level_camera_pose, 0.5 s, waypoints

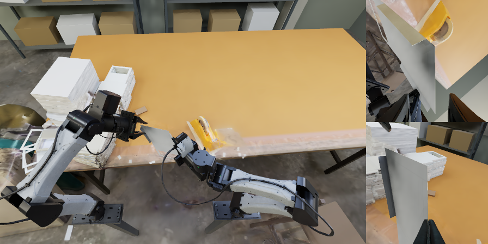R -17 673 375, -61 13 78, 76 -17 62, 1. L -138 621 399, 62 71 35, 21 -58 79, 36. Camera 947, 2 82 57, 100 -3 0
R496668344439513578576483562001 L465655350562571535521442579036

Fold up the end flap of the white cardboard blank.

R496669344439514578576483562000 L465655350561573531523447582036
